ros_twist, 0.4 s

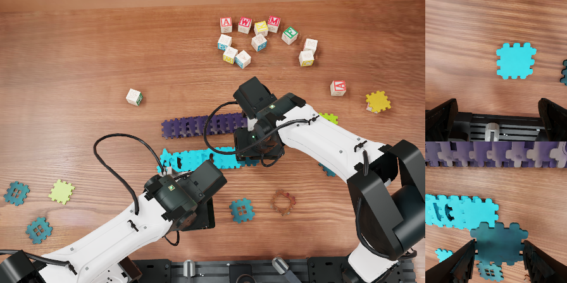R 272 -34 59, -2 22 -98, 6 -97 -22, 52. L 123 113 72, 0 -1 -100, 9 -100 1, 79. Camera 34 33 887, 31 2 -95, -2 -100 -3

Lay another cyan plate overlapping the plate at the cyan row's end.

right_twist: {linear: {x: 0.012, y: 0.025, z: -0.034}, angular: {x: 0.00, y: 0.00, z: 0.00}}
right_gripper: {position: 0.048}
left_twist: {linear: {x: 0.031, y: -0.034, z: -0.064}, angular: {x: 0.00, y: 0.01, z: 0.03}}
left_gripper: {position: 0.080}
